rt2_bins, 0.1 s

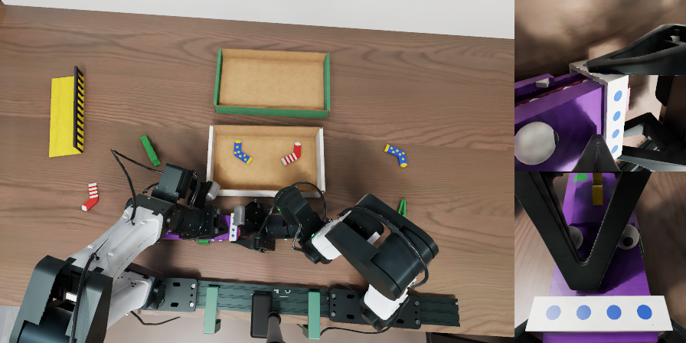R 160 72 23, -2 88 -48, 100 1 -1, 64. L 152 100 47, -1 -65 -76, 3 -76 65, 0. Camera 10 23 925, 31 1 -95, 6 -100 1

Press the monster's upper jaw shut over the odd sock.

0 128 129 128 128 128 128 192 128 128 128 128 128 128 255
